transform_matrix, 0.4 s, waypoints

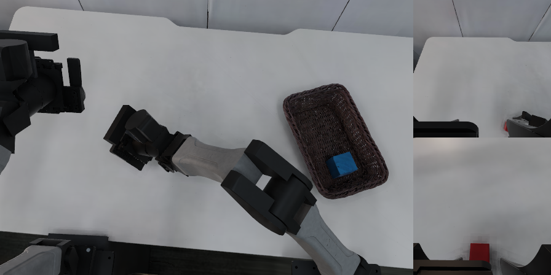R 301 192 16, 29 70 -66, 93 -37 1, 59. L 331 301 252, 72 0 -70, -1 -100 -1, 74. Camera 21 1 877, 35 0 -94, 5 -100 2
right matrix: 0.235 0.929 0.285 0.301 0.616 -0.369 0.696 0.192 0.752 0.012 -0.659 0.016; gripper: 0.059
left matrix: 0.697 -0.008 0.717 0.331 -0.015 -1.000 0.004 0.301 0.717 -0.014 -0.697 0.252; gripper: 0.074

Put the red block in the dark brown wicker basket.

right matrix: 0.248 0.923 0.293 0.303 0.581 -0.384 0.718 0.201 0.775 -0.008 -0.631 0.014; gripper: 0.060
left matrix: 0.698 -0.008 0.716 0.331 -0.015 -1.000 0.004 0.301 0.715 -0.014 -0.699 0.252
